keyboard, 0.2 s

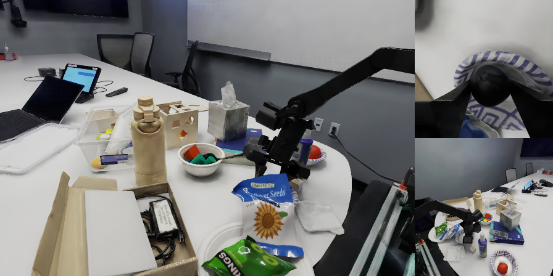R 181 400 550, -33 94 -14, 94 34 5, 49. Camera 445, 2 43 90, 100 -4 0

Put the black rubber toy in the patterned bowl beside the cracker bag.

> f2 z18
